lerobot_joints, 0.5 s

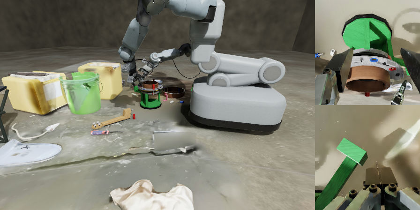R joints -40 54 -15 87 75 -41 39, 553 -207 155, 51 4 -86, 6 -100 -2, 0. L joints -33 -43 107 -87 131 1 -38, 443 154 245, -4 -50 -86, 99 -10 1, 59. Camera 43 1275 603, 20 -89 -40, -98 -22 0
{"right_j1.pos": -39.6, "right_j2.pos": 54.3, "right_j3.pos": -15.1, "right_j4.pos": 87.4, "right_j5.pos": 75.1, "right_j6.pos": -40.9, "right_j7.pos": 39.4, "right_grip.pos": 0, "left_j1.pos": -32.8, "left_j2.pos": -42.9, "left_j3.pos": 106.8, "left_j4.pos": -87.0, "left_j5.pos": 131.4, "left_j6.pos": 0.5, "left_j7.pos": -37.8, "left_grip.pos": 58}

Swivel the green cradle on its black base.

{"right_j1.pos": -32.9, "right_j2.pos": 60.4, "right_j3.pos": -25.9, "right_j4.pos": 78.1, "right_j5.pos": 72.4, "right_j6.pos": -32.7, "right_j7.pos": 37.3, "right_grip.pos": 0, "left_j1.pos": -18.5, "left_j2.pos": -45.2, "left_j3.pos": 107.4, "left_j4.pos": -69.7, "left_j5.pos": 130.9, "left_j6.pos": 12.0, "left_j7.pos": -34.9, "left_grip.pos": 59}
